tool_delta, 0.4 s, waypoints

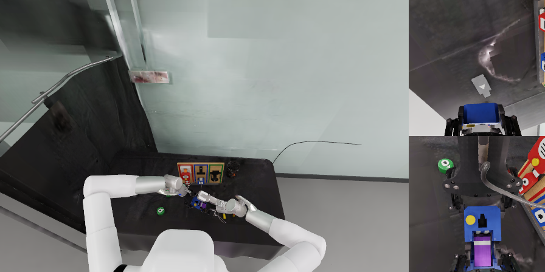R 7 1068 438, -61 71 35, 34 -17 93, 36. L -54 1053 458, 35 94 4, 34 -17 93, 54. Camera 1186, 1 74 68, 100 -1 0

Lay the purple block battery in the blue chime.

R510499473500500500499 L500500500500500500486
